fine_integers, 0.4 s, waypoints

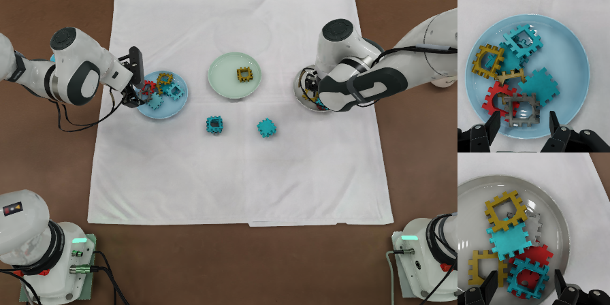R 469 -286 38, 6 -18 -98, -42 -89 14, 72. L 489 332 47, 11 -26 -96, -99 -12 -8, 65. Camera -86 26 1031, 34 1 -94, -1 -100 -2
46948,-28603,3781,29012,-6365,1402,7213,48917,33194,4711,22317,-19975,3960,6457

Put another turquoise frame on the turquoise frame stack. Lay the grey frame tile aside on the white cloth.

46701,-28803,2539,29288,-6241,1265,7200,49766,32511,2415,22362,-19681,4025,6517
